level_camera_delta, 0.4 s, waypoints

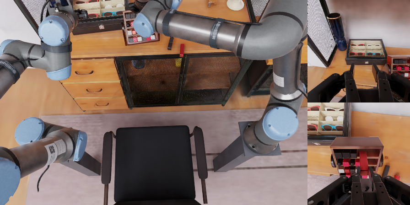R -64 848 831, -5 93 35, 99 0 15, 20. L -328 704 695, -12 58 81, 99 0 15, 40. Camera 1078, -2 91 40, 100 2 0

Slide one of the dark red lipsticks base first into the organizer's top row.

R496514514502500500480 L500499499501499501499
